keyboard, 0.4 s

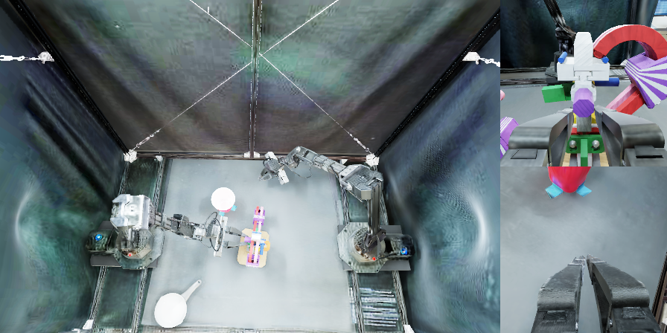R 64 1161 503, -74 61 -27, -47 -18 87, 0. L -2 1105 220, 99 2 -14, -14 0 -99, 19. Camera 1240, 1 90 44, 100 -1 0

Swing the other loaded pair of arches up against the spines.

R> d23 f15 s37 k11 q9 j7 L> x11
